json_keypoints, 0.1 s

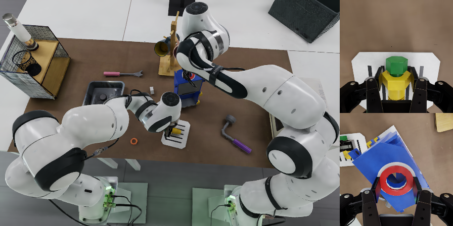R 512 -54 280, 0 -3 -100, 96 -28 1, 53. L 324 22 25, -1 1 -100, 98 -19 -1, 49. Camera -40 12 1045, 41 1 -91, 6 -100 1
{"right": {"points": [512.6, -51.0, 400.2, 477.1, -44.2, 280.1, 547.3, -64.5, 280.4]}, "left": {"points": [325.1, 21.0, 145.2, 357.7, 15.9, 24.8, 290.1, 29.0, 25.6]}}

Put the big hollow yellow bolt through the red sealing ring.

{"right": {"points": [512.6, -51.0, 400.3, 470.5, -42.3, 280.2, 554.1, -66.4, 280.6]}, "left": {"points": [325.1, 20.9, 145.2, 338.2, 19.6, 25.0, 309.7, 25.2, 25.4]}}
